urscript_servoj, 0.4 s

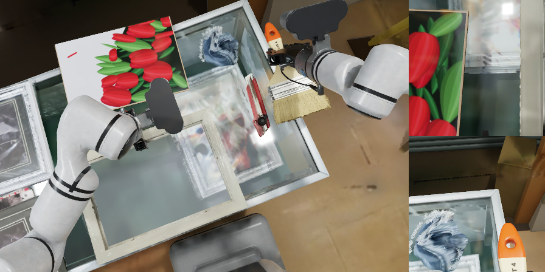R joints 77 35 -150 -95 90 57 56, 492 -271 104, 58 -3 -81, -6 -100 0, 30. L joints -92 -81 124 59 -80 -95 39, 452 90 35, 24 0 -97, -97 1 -24, 62. Camera 248 1 755, 18 -7 -98, -36 -93 0
servoj([1.3470, 0.6071, -2.6151, -1.6545, 1.5698, 1.0012, 0.9792]) # right
rq_move(132) # right
servoj([-1.6006, -1.4111, 2.1686, 1.0259, -1.3946, -1.6578, 0.6764]) # left
rq_move(1) # left

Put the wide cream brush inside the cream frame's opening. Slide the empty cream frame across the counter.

servoj([1.3507, 0.6043, -2.6130, -1.6534, 1.5726, 1.0039, 0.9795]) # right
rq_move(255) # right
servoj([-1.6403, -1.4462, 2.1792, 0.8872, -1.3810, -1.6333, 0.7605]) # left
rq_move(2) # left
